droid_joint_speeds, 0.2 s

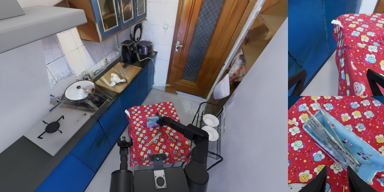R joints -63 32 83 -75 -69 -3 38, 586 -108 133, 50 40 -77, 66 -75 4, 33. L joints -5 -6 1 104 6 1 -33, 438 241 97, 92 2 -39, 2 -100 0, 99. Camera -116 79 1253, 70 -4 -71, -7 -100 -1

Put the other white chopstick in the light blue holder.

[0.06, 0.08, -0.03, -0.05, -0.02, -0.06, 0.40, 0.67, 0.00, 0.00, 0.00, 0.00, 0.00, 0.00, 0.00, 0.01]
